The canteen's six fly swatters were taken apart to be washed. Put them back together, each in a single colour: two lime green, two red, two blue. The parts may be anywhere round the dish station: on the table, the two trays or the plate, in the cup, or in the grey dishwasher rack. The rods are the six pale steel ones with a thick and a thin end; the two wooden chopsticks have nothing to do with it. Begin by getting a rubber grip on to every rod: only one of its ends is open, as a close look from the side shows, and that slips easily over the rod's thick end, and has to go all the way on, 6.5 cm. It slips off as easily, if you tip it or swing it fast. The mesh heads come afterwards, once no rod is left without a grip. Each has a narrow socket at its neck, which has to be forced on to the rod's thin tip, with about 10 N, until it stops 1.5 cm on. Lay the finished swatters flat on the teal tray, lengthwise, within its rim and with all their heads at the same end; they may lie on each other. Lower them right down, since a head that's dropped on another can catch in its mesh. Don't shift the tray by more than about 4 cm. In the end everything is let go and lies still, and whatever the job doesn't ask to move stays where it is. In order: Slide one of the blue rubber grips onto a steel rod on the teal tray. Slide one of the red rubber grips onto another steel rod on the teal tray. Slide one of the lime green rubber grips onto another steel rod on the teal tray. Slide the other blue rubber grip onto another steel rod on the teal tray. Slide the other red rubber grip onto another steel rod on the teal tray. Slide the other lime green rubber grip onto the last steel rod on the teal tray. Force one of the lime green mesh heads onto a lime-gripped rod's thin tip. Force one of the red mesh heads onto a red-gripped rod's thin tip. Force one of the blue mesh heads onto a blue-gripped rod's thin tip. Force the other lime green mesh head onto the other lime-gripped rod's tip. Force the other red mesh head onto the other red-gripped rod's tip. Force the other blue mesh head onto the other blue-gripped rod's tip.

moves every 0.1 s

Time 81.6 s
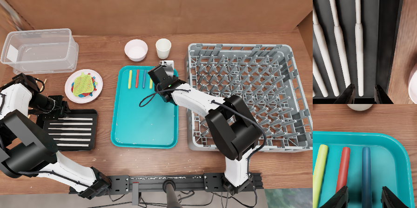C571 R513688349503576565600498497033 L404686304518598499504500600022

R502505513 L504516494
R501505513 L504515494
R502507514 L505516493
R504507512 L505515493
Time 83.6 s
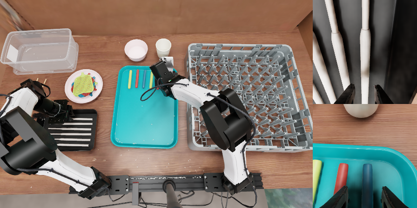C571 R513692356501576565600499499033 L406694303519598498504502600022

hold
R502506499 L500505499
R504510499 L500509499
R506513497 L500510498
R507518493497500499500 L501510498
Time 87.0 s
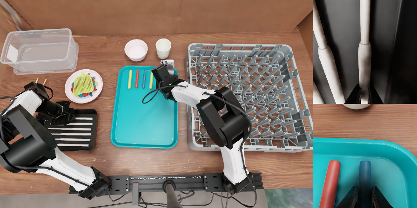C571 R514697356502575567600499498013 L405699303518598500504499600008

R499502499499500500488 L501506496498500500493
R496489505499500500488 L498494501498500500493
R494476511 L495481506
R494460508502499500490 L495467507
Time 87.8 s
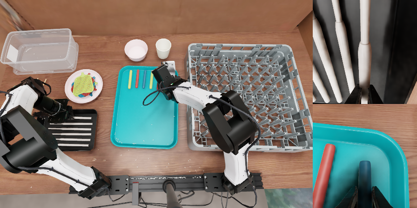C571 R517693350505577564600491503013 L408690303520598494506505600008

R491442494520491494490 L531456530511506502493
R493444494521492493490 L535458531511505501493
R495445494521492492490 L538459531511505500493
R495445493521492492490 L539458531512505499493
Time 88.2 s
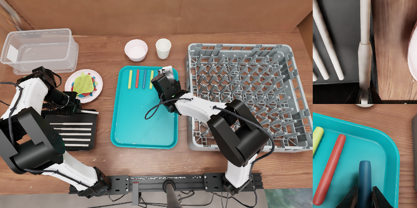C571 R517688343505569573597480512013 L419685309519598496514501599008

R496445493521492492490 L540457531512505499493
R496446493521492492490 L540457530512504498493
R496447492521492492490 L542457529512504498493
R496448490520492491490 L542457528512504497493
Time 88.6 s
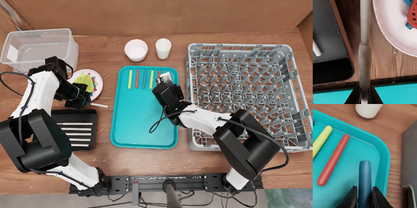C571 R517683337503558581593468519013 L430679316520598500521496598008

R496448489520493491490 L543456527512505497493
R496448490520493492490 L543455527512505497493
R497449489520493492490 L544455526512505497493
R497450488519493492490 L544455525511505497493
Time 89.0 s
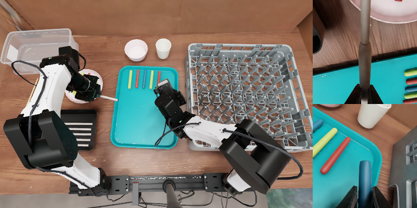C571 R518677331500547588586455524013 L442673322521598504528490596008

R497451488519493492490 L545456524511505496493
R496451488519493492490 L545457524511505496493
R496453488519493492490 L545459522510505495493
R496454488518493492490 L546461521508505495493
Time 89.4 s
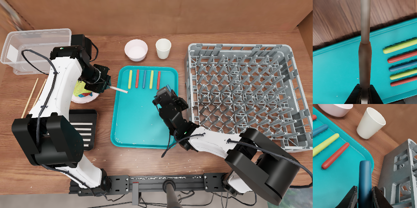C571 R518672325496535593578443525013 L454665329522597511534482592008

R495455489518493492490 L546464521507506495493
R494455490518493492490 L546468520507506495493
R493457492518493492490 L547470517507506495493
R493459493517494493490 L545470514506506495493
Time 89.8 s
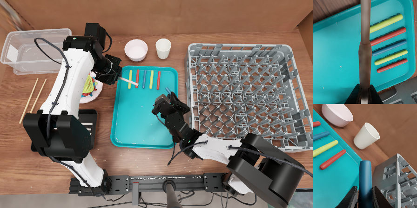C571 R517667321490524597569431524013 L466659336524596514540477589008

R492461495515494494490 L542471511506506495493
R492463497513495495490 L536473509505505495493
R491464500513495497490 L532476504504504496493
R489464502513495499490 L529479501504504496493
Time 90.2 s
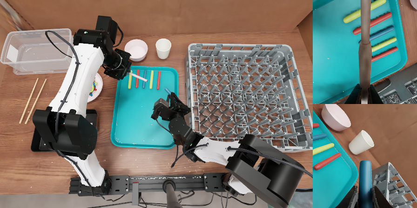C571 R517664319487517598560423521013 L475656339526595516544473586008

R487467502512495500490 L526480498504504496493
R488472502510495500490 L523481498504503496493
R488477502508496499490 L520481498504503496493
R489479502507496500490 L520480498504503496493
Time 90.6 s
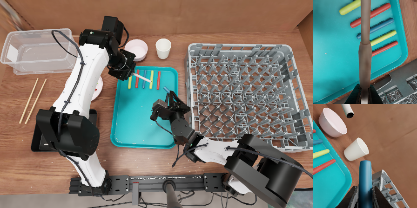C571 R516661319484512598556419519013 L478656338527595515546473585008

R489477503508496501490 L520480498505503496493
R489476503508496502490 L521479499505503496493
R490478503507497502490 L519479499505503496493
R492479503506498503490 L515479498505502496493
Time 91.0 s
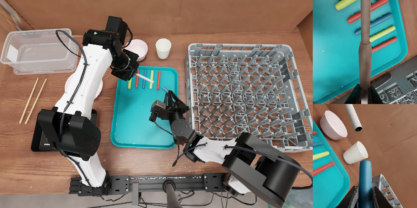C571 R514660319482510598552417518013 L481656338527595516547473584008

R493479503506498504490 L513479499505502496493
R493478503506499505490 L512480499504502496493
R494479503505499506490 L512480498504502496493
R494479503505499506490 L512480498504502496493
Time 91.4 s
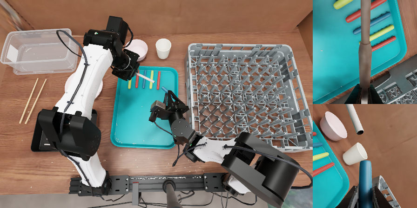C571 R514660319481509598552416518013 L482656338528595516547472584008

R495480503505499505490 L510480498504501496493
R495482503504500505490 L507481499504501497493
R496485503503500504490 L503484499503500498493
R497487502502500504490 L501489499
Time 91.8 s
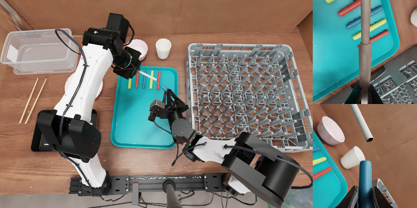C571 R513657320480506598554417516013 L484651338531593519547467582008

R498490501502500503490 L500496499
R499493501
R499496500 L500502499
R500498500
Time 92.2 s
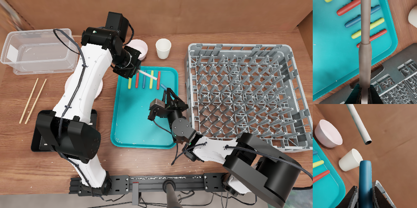C571 R513655320480505598555418515013 L484650338531593520547467582008

hold
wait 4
R499499502
R497498505
R496497507
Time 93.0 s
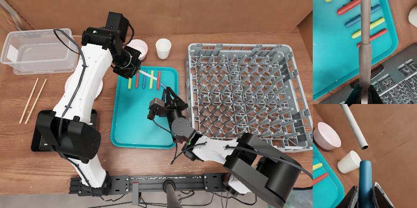C571 R512654321480503598556419514013 L484650338531593520547467582008

R496499508
R498503506
R500506504
R502508503498500498490
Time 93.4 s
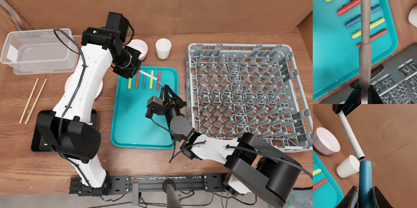C571 R510652322479502598557419514013 L484650338531593520547467582008

R503508503498501498490
R503508503498501497490
R503508503498501497490
R502507502
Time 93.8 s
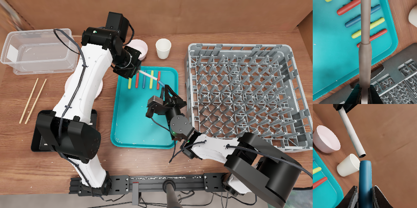C571 R511653322479503598556419515013 L484650338531593520547467582008

R501505501
R500505500
R500505500
R500504500
R500504500
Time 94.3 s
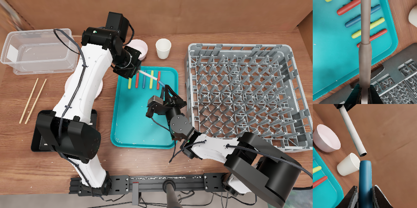C571 R511653322479504598556418515013 L484650338531593520547467582008

R500503500
R500502500
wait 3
R501501501
R501501502
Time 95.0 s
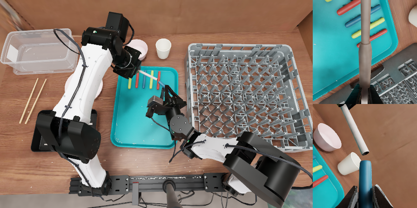C571 R511654323480504598555418515013 L484650338531593520547467582008

R501501501
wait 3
L505501498500502500493
L511501496500503500493
L511501495500503500493
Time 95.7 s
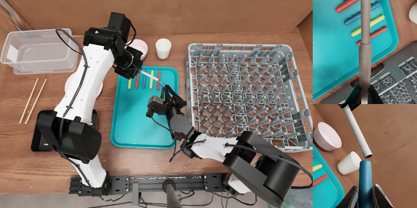C571 R511654323480505598555418515013 L486650337532593519548467581008

L508501496
L504501497499502500493
L505501496
R500493500503500498490 L501501498499501500493
R500486500507499496490 L497501498499500500493
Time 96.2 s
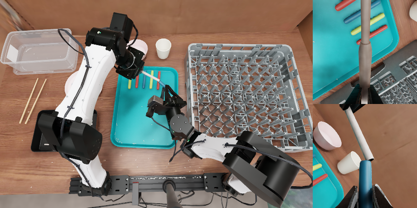C571 R511654323480504598554417515013 L487650337531593519549467581008

R500487500506499496490 L497501498
R499489500504499498490 L498501497
R499491499504499495490 L498502496498499500493
R499489499506499492490 L498502496497498500493
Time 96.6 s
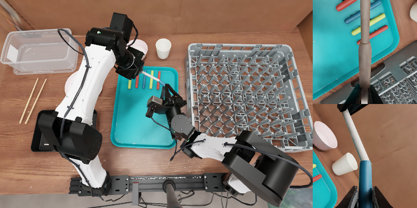C571 R511652323479501598548413511013 L487650337531593519548468582008

R499488499507500489490 L497502495496497499493
R499488499507499488490 L497502494496497499493
R499488499507499487490 L498503495496498500493
R499488499507499487490 L498502495497498500493
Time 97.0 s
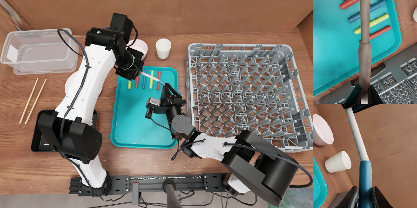C571 R511651323479500598535407507013 L486651336530594517545470584008

R499488499507499487490 L499502496
R499489499507499487490 L499502496498499499493
R499489499506499487490 L500502495
R499490498506499487490 L501502495
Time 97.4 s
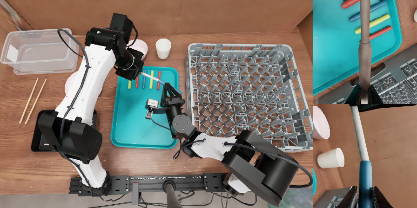C571 R511650323479498598521402503013 L486651336530594517544470585008

R498491498505499487490 L501502495
R499491498505499487490 L502502495
R499492498506499484490 L504501495498502500493
R499492498506499480490 L507501495
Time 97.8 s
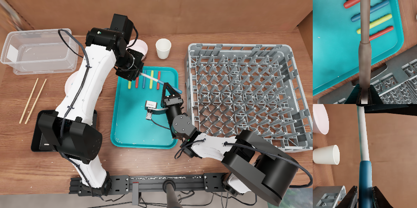C571 R511650323478498598505400499013 L486651335530594516544472585008

R499493498505499485490 L509500495499503498493
R500493498503500490490 L512499496499503497493
R500494498502499495490 L513499495499503496493
R500495498 L513498495499503496493
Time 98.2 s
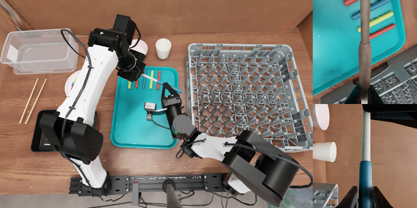C571 R510650323477497597495400496013 L488651334529594515546472584008

R500495498 L511499496499502496493
R500495499 L507499497499501496493
R500495499 L506499497499501496493
R500495499 L506499496498501497493
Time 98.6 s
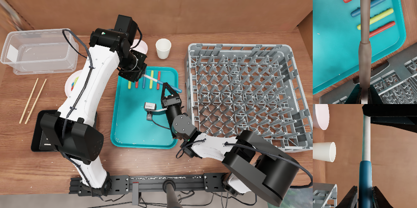C571 R510650323477497597494400496013 L489651334530594515546472584008

R500496499 L506499496498501497493
R500496499 L505499498499501497493
R500498499 L502499499
L500500499
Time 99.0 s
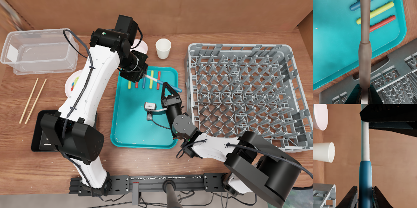C571 R510649323476497597494400495013 L491651333533593513546472584008

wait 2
R500500499 L508500495499501499493
R499500498500500499490 L518500490498502499493
R499500498 L523500487497502498493
R499500498501500498490 L527500485497503498493
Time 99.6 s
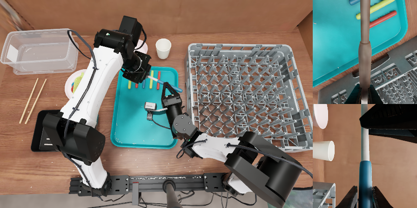C571 R511649323477497597493400495013 L494651332533593512546472584008

R498500498 L526500485497503498493
R498500498501499498490 L524500485497503498493
R497500498 L518500488497502498493
R497500498500499499490 L516500489497502498493
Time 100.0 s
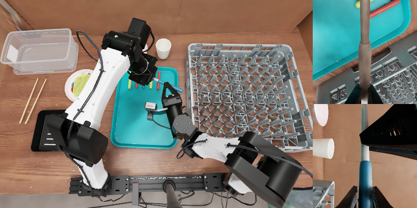C571 R511649323478497598491401495013 L499651329534593511546473585008

R497500498 L515500489498502498493
R497500498 L514500490498503498493
R499500498500500499490 L510500492498502499493
R500500499 L507501494499502500493
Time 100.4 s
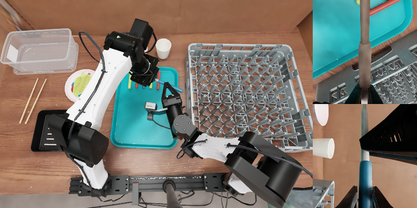C571 R511649323479497598490401495013 L500651329534594510546474585008

R501500499500501500490 L505501496
R502500500 L502501497500501501493
R502500500 L502501498
R503500500500502500490 L500501498
R502500500 L501501498
R502500500 L501501498
R503500500 L501501498
R503500500 L501501498
R502500500 L501501498
R502500500 L501501498
R502500500
hold
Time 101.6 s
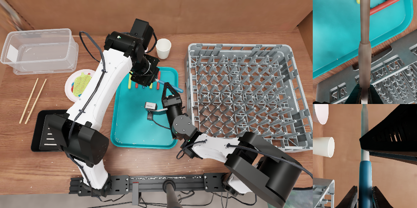C571 R512649323480497598490401495013 L500651328534594510546474585008

hold
R500500500 L502501498
R499500500500499499490 L505500496500501500493
R498500499 L507500495499502499493
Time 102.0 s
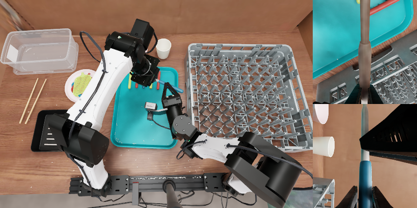C571 R512649323480497598490401495013 L501651328533594510547474585008

R497500499 L507500495
R497499500 L506500495
R497499500 L506500495
R498499500 L504500496499501499493
R499499500 L502500498500501500493
L502500498
L503500497
L503500497
L503500497
L502500497
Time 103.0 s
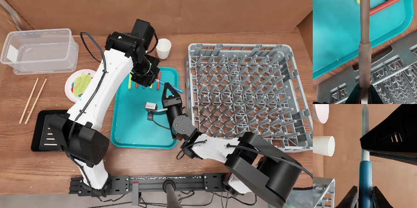C571 R512649323480498598490401495013 L501651328533594510547474585008

L502500497
L502500498
R499498501 L502499498
R499498501 L502499498
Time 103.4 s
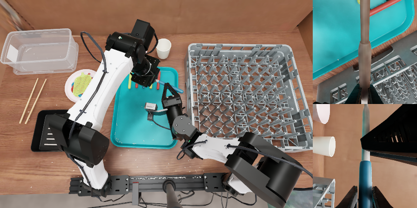C571 R512649323480498598489401496013 L501651328533594510547475585008

R498498500 L503499498
R498498500 L503500498
L503500499
L503500499
R499499500500500501519 L503500499
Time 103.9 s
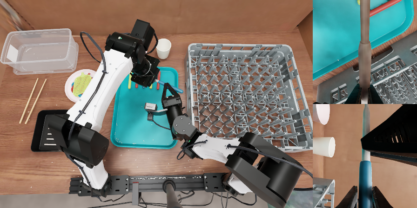C571 R511649323479498598489401495015 L500651328533594511547474585008

R499499500500500501519 L503500499
R499499500500500501514 L502500499
R503502501 L492499507501497500493
R502504489500504500500 L487499509501495501493
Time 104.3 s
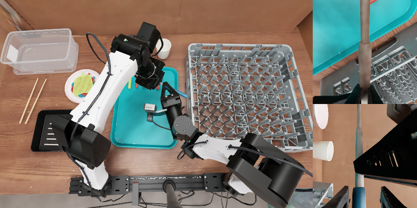C571 R510648322476497597490401494030 L505651325535593507551475583008

R501505477500504500500 L489499508501496502493
R507501467497506503500 L490499508501496502493
R514496463495508506500 L492499508502497502493
R528486469492513513500 L495499506
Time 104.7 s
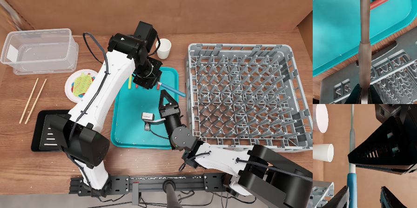C571 R509645312476498597493400496031 L502652326534594507549476584008

R535483474490516517500 L498499504
R532487483492514517500 L500499503
R528490490493515521500 L493505498500507502493
R523496495491516521500 L486512492499515503493
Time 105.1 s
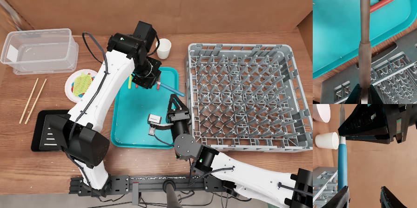C571 R517641306487506599503400507031 L501652326533594508551475583008

R518496502491517525500 L480519488499522505493
R514491508493518531500 L478525483498527506493
R511497514493518532500 L478527479498529506493
R510503518493518531500 L478526479498530506493
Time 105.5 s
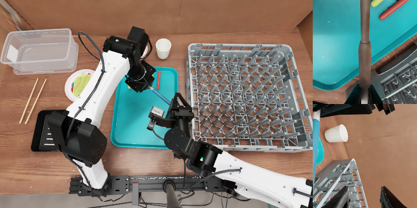C571 R519640308498517599525405517031 L494658323529596499569480570008

R509508522493518530500 L477524479498531506493
R507513523493518529500 L477522479499531506493
R505514523492517529500 L476523479499531506493
R502514524492516529500 L475522479498531506493
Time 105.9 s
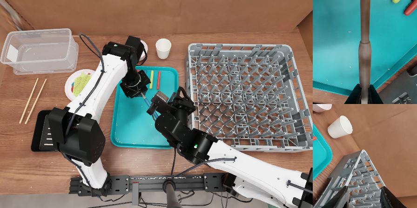C571 R522643314509528596550415520031 L487666318521597490586487549008

R501514524492516529500 L475520480499531506493
R500516524492516528500 L475520480499530506493
R500518523492516527500 L475520479499530506493
R500518523492516527500 L475518481500530506493
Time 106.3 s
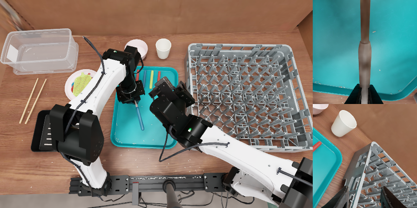C571 R522647322514541590571433519031 L479674311510598481597494524008

R500519523491515526500 L475517482501530506493
R500519523491515526500 L474517483501531506493
R500520523490515525500 L479521486500525504493
R500521523490515524500 L483524490500519503493
